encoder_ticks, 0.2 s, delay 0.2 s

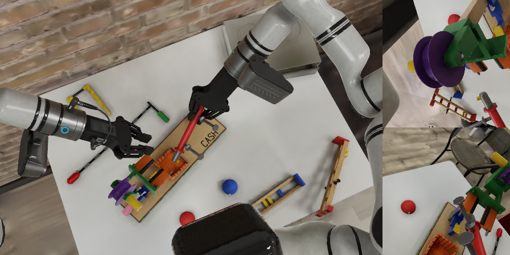R joints 51 87 -93 -59 -82 -100 54, 333 -77 233, -20 67 -71, 54 68 49, 16. L joints -66 -84 105 42 67 106 -297, 306 46 281, -39 -67 -63, 91 -15 -39, 24. Camera 116 27 990, 25 -11 -96, -39 -92 0
2629,3038,989,1374,1111,912,2660,16,1302,1088,3239,2531,2805,3257,-1333,24

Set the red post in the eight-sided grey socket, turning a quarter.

2636,3033,987,1371,1067,927,2277,0,1302,1088,3239,2531,2805,3257,-1333,24
